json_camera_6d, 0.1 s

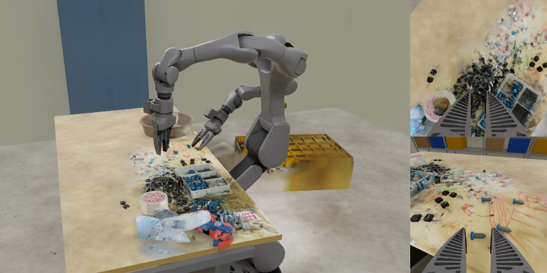R -43 51 2153, -61 76 -21, -60 -27 75, 54. L -180 56 1661, -8 88 46, 58 -33 74, 29. Camera 808, 0 -94 -34
{"right": {"position": [-0.043, 0.051, 2.153], "rotation": [-0.517, -0.588, -0.622, -0.601, -0.268, 0.753], "gripper": 0.054}, "left": {"position": [-0.180, 0.056, 1.661], "rotation": [-0.808, -0.331, 0.488, 0.583, -0.331, 0.742], "gripper": 0.029}}

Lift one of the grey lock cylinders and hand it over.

{"right": {"position": [-0.043, 0.051, 2.153], "rotation": [-0.519, -0.587, -0.621, -0.600, -0.267, 0.754], "gripper": 0.025}, "left": {"position": [-0.181, 0.056, 1.661], "rotation": [-0.808, -0.331, 0.488, 0.583, -0.330, 0.742], "gripper": 0.030}}
